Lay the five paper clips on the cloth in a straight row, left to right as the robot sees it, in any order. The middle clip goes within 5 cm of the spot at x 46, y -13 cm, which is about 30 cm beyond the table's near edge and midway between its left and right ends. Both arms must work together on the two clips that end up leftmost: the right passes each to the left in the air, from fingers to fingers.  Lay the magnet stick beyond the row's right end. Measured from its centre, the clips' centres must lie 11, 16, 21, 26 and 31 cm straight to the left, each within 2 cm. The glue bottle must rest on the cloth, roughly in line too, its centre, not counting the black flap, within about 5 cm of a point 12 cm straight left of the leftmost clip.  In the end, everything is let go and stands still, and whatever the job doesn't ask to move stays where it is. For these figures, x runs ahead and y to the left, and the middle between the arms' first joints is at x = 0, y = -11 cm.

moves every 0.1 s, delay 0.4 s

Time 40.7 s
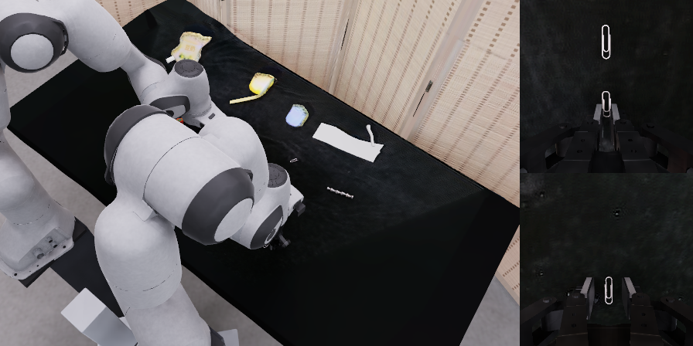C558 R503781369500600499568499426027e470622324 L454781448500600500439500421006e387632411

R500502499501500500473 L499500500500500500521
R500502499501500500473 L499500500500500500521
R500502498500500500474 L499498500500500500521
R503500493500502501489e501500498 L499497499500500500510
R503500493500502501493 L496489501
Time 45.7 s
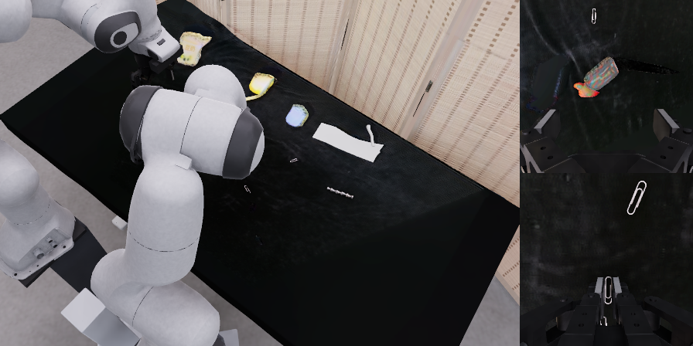C558 R476781429500600499438499421007e472635350 L429727459500600500439500421085e353617379

R498500505
R498499505
R498498505
R498498505
R498498505500499500520
R498498505500499500520
R498496505500499500520
R499494504500500500509
R499486503
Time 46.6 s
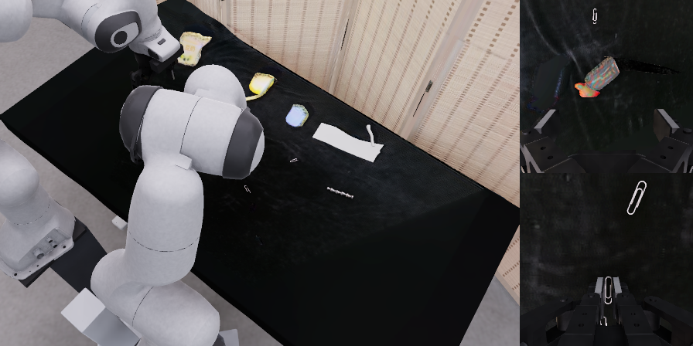C558 R476781429500600499438499421007e472635350 L429727459500600500439501421085e353617379

R500478501
R508466488500508500500
R516454474500516500500
R526459456499524499500
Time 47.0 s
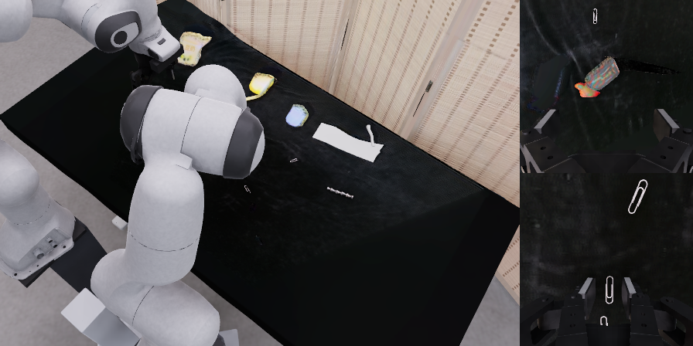C558 R476781429500600499438499421027e472635350 L429727459500600500439501421085e353617379

R532468440499527499500
R526486441499527499500
R518502449499525499500
R507507467500517500500
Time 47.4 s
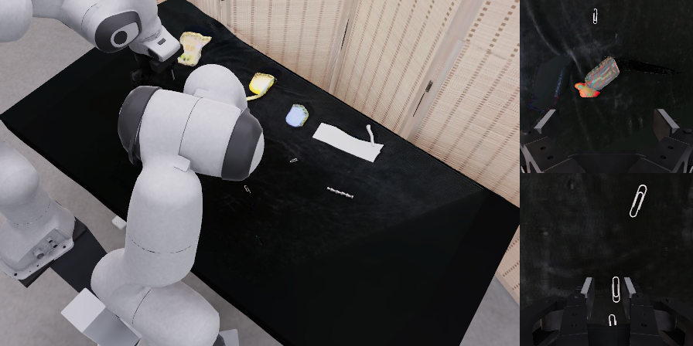C558 R479778429499600501432500427027e471633348 L429727459500600500439501421085e353617379

R499507481501509500500
R496503492501504500500
R496501497
R496501498
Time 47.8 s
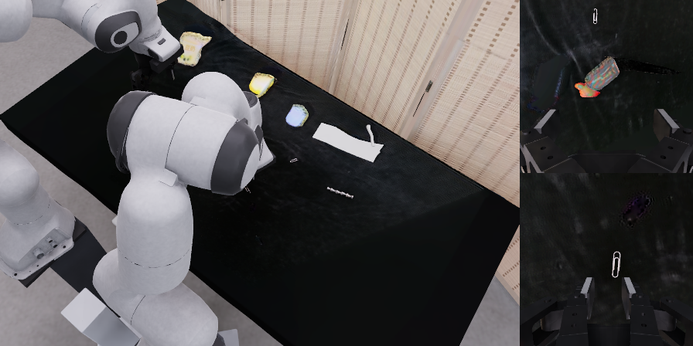C558 R489777414500600499414499449027e470629341 L429727459500600500439501421085e353617379

R497501499
R497501499
R497500499
R497500499
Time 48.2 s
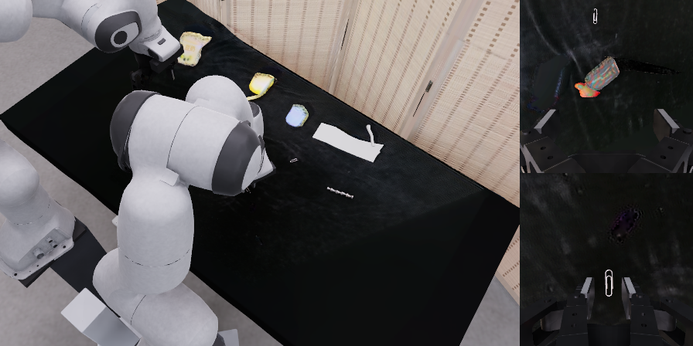C558 R489779412499600499412499452027e471629341 L429727459500600500439501421085e353617379

R497499500
R498499500
R497500500
R497501500
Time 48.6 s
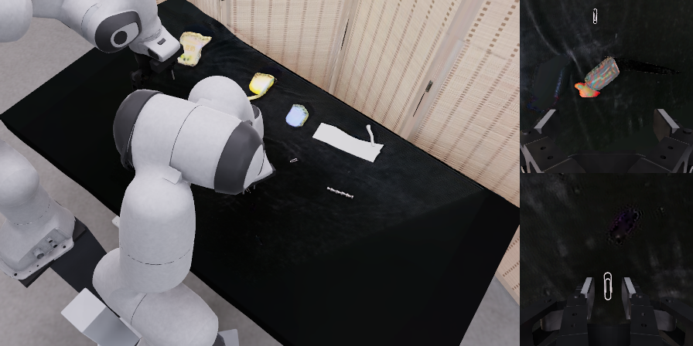C558 R489781412499600499412499452027e472630342 L429727459500600500439501421085e353617379

R497502500
R497501500
R497501500
R497501500
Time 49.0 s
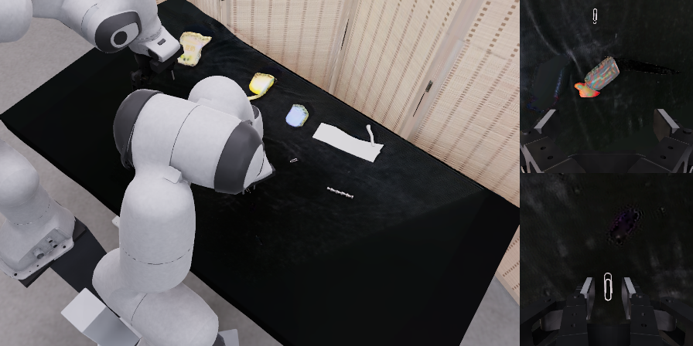C558 R489781412500600499412499452027e472630342 L429727459500600500439501421085e353617379

R497501500
R497501500
R497501500
R497501500
R497501500
R497502500500499500473
R497502500500499500473
R497502500500499500474
R496500497500499500489
R496499497500499500493
